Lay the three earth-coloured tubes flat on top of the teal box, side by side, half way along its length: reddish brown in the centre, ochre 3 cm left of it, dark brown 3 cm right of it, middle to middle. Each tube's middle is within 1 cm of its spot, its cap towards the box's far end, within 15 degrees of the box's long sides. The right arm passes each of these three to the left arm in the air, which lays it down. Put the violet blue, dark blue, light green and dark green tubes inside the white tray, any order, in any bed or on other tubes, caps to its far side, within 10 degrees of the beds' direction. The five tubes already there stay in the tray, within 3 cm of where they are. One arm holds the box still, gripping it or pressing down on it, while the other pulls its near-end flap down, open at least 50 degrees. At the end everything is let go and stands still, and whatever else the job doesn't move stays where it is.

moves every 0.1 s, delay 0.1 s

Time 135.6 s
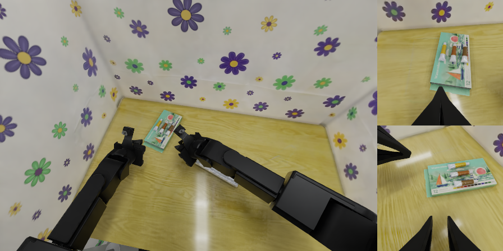C559 R491645317438565544558500582020e586598257 L456646322523557579596500472000e418599214

R495496500
R497498500
hold
hold
hold
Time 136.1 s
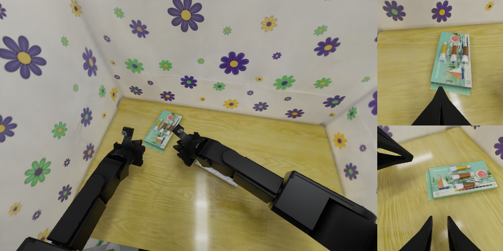C559 R489644316437565544557500582020e586598257 L456646322523557579596500472000e417598214

hold
hold
hold
hold
hold
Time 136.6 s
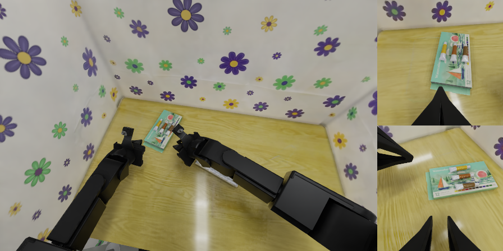C559 R489643317437564544557500582020e586598257 L456646322523557579596500472000e417598214

hold
hold
hold
hold
hold
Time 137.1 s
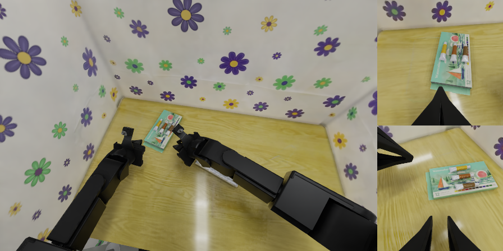C559 R489643317437564544557500582020e586598257 L456646322523557579596500472000e417598214

done
